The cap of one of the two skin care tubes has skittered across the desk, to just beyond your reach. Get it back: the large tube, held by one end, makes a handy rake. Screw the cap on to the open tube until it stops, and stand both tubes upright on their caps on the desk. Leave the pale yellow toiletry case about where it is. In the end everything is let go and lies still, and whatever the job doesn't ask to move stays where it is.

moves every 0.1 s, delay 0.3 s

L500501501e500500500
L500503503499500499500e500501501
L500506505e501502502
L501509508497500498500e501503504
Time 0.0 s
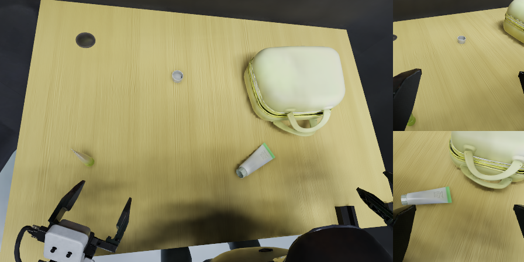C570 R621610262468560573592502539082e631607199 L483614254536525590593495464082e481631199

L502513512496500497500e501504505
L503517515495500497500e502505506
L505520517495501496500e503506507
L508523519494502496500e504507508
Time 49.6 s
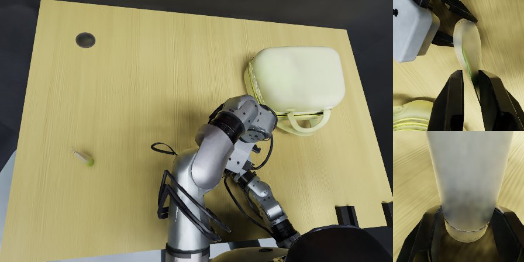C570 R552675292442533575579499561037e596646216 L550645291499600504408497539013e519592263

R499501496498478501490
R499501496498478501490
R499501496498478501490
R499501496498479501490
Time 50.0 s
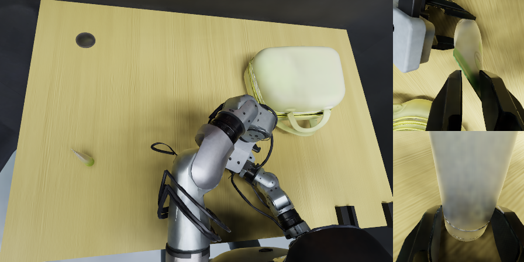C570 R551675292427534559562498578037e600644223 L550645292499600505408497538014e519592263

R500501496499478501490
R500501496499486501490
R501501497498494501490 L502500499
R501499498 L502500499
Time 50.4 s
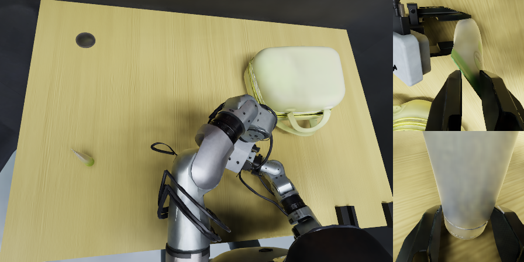C570 R550675292414534538540498592038e601642231 L550645292498600505408496539015e519592263

L502500500
hold
hold
hold
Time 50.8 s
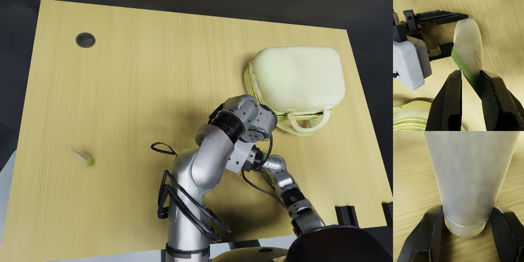C570 R550675292411534531532498595036e600640235 L550645291497600505408496540015e519592263

hold
hold
hold
R499500500500499501525 L500500500500500499523
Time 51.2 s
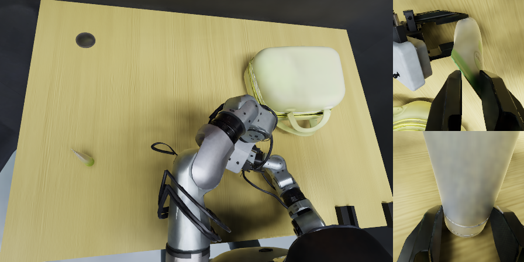C570 R550675291411534530532499595036e601640235 L550645291498600505408496540015e519592263

R499500500500499501525 L500500500500500500523
R500500502501501500520 L499500501500500501516
R502495507504503500500 L496500502
R501496505503502500500 L496500502
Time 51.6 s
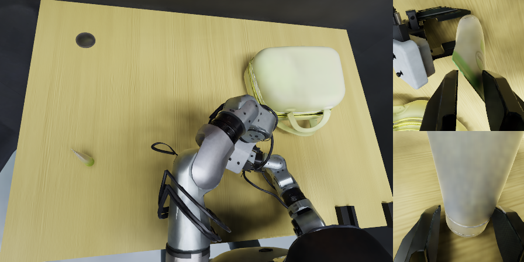C570 R550676290410535527529502596048e600640236 L551645291499600504408498540026e519592263

R501499503 L497500501
R501500502
R507499500 L499494500
R512497498 L499488500
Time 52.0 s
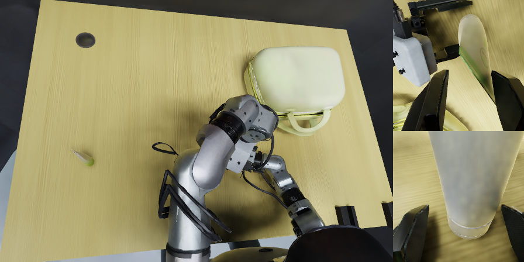C570 R550675290410534528530501596060e600640235 L551645291499600504408498540035e519592263

R515495496 L499484500501499499500
R513493496 L499484500
R512494497 L499485499
R509495499 L501489499500499500500
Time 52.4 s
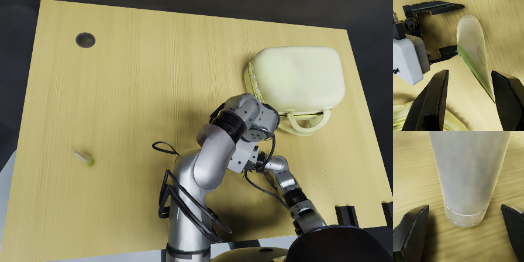C570 R553675290411535529530499595060e602640235 L550643291499600504408497540035e519591263

R510493499500502502500 L497488498500496500500
R512491498500504501500 L494487498500492500500
R513489497499505501500 L493486495499491500500
R509489499500504501500 L496490495499494500500
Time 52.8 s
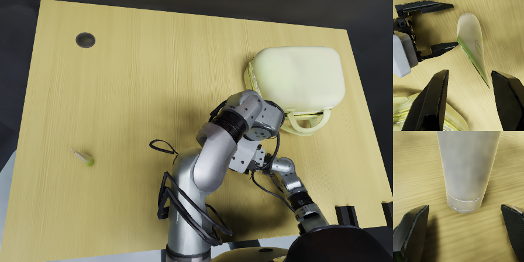C570 R557674289411535529530499595060e605640232 L550638291499600505408497538035e518588262

R508488500500504502500 L495490496500493500500
R510487500500505502500 L494489496500492500500
R512486499500507501500 L493487495500491500500
R508488500500506501500 L496491495499493500500e496485492
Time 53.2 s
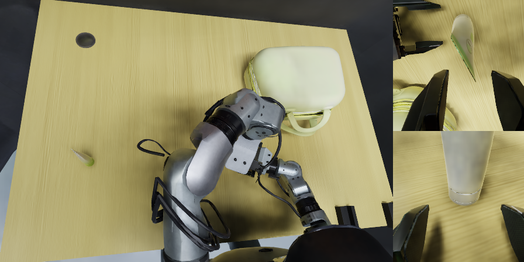C570 R561671287412535532534499594060e609640227 L547633289498600504404497529035e514583260

R504491501500503501500 L498495497499496500500e500489495
R502495502
R503498501
R502499501
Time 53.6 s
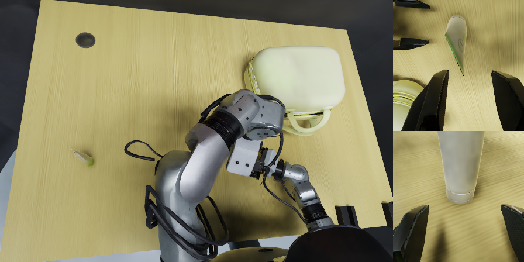C570 R564668286413534536539499592060e611639224 L544629288497600505402496520035e512580258

R502499501
R502499501
hold
hold
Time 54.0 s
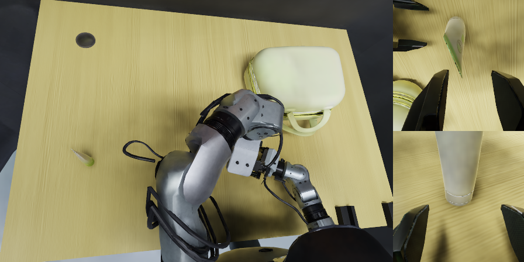C570 R564667286413534537539499592060e611639224 L544630288497600504402496519035e512579258

hold
hold
hold
hold
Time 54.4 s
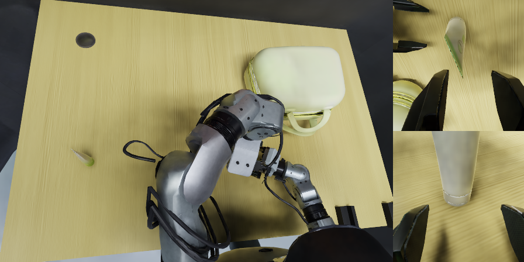C570 R564667287414534537540500592060e611639224 L544630288497600504402496519035e513579258

hold
hold
hold
hold
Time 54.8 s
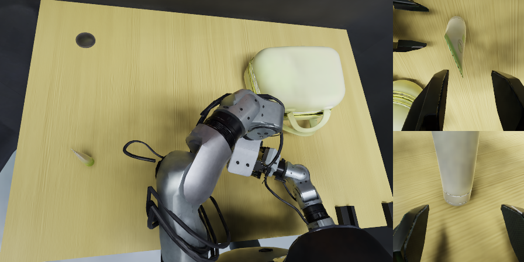C570 R564667287414534537540500592060e611639224 L544630288497600504402496519035e513579258

hold
hold
hold
hold
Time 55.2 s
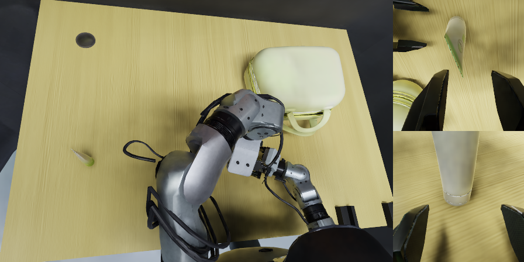C570 R564667287414534537540500592060e611639224 L544630288497600504402496519035e513579258

hold
hold
hold
hold
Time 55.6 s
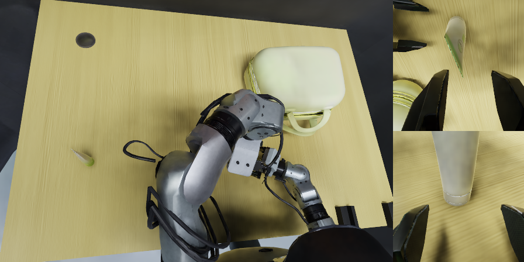C570 R564667287414534537540500592060e611639224 L544630288497600504402496519035e513579258

done
